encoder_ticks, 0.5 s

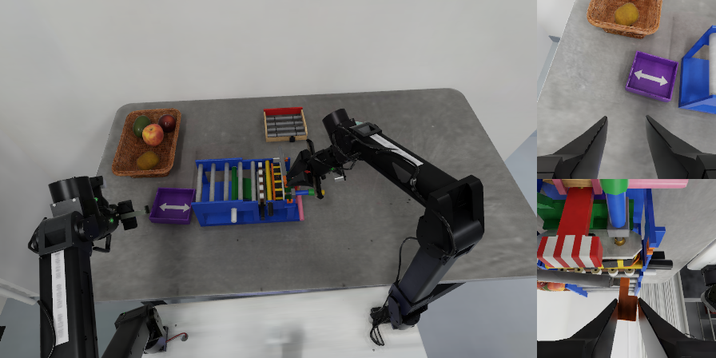R joints 18 97 80 -47 -47 121, 323 -60 189, 3 76 -65, -100 3 -1, 19. L joints 14 51 60 -61 6 3, 233 349 226, 58 8 -81, 16 -99 2, 35. Camera -134 23 865, 57 -4 -82, -8 -100 -1
2256,3149,2955,1514,1510,3430,19,2209,2630,2727,1357,2120,2080,35

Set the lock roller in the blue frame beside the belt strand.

2249,3056,2779,1667,1414,3490,0,2209,2630,2727,1357,2120,2080,34
